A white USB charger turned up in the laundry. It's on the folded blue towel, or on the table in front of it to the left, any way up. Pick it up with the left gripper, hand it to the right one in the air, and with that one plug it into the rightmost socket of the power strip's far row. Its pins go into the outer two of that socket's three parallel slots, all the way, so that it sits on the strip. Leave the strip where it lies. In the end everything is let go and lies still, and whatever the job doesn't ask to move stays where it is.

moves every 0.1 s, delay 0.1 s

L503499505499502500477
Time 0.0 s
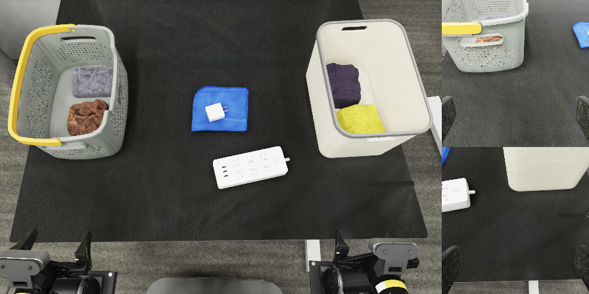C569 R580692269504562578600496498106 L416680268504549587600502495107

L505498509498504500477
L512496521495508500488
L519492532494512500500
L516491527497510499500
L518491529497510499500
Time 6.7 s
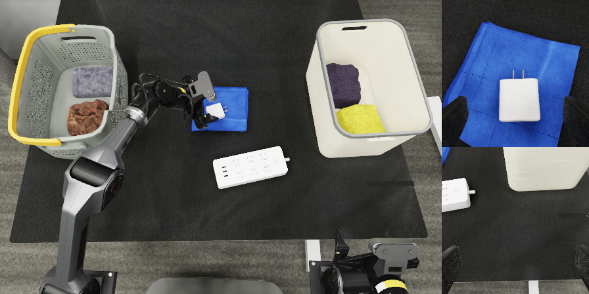C569 R580692269504562578600496498106 L493723364558578525530508405084

L513517504500499502500
L515521505
L512520505500498502500
L509517506
L506513507501497501500
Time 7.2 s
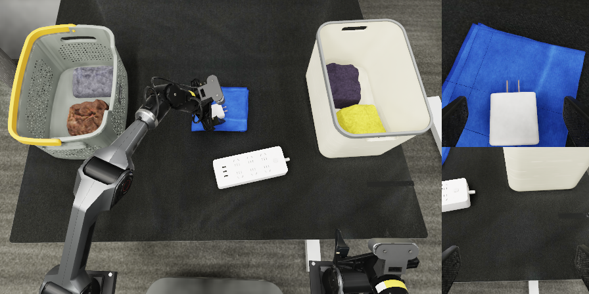C569 R580692269504562578600496498106 L499729365557579524529508405084

L505510507
L504508506
L504508506
L502506505
L502506504
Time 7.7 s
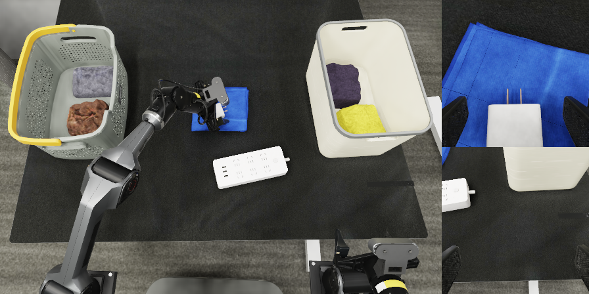C569 R580692269504562578600496498106 L501733367556579526531509405084

L502506504
L503507503
L501505502
L500504501
L499502500
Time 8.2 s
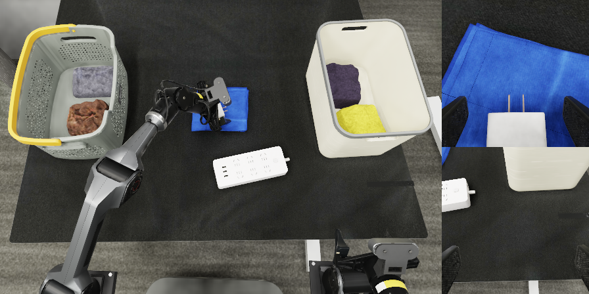C569 R580692269504562578600496498106 L503735368556578526531510405084

L499501500
L498502500
L498502500
hold
hold
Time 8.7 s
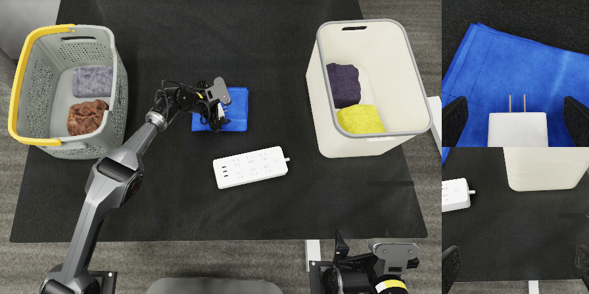C569 R580692269504562578600496498106 L502735368556579527532510406084

hold
hold
hold
R500500500500500500463 L500502499499500501460
R500500500500500500463 L499503499499500501460
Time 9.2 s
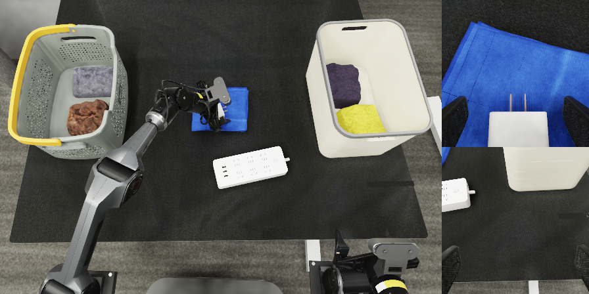C569 R580692269504562578600496498099 L502736368555579527532510406077

R500500500500500500478 L499503499500500500460
L500501499500500500460
L500501499500500500460
L500500499500500500460
R500500503500499500500 L500496500500500500460
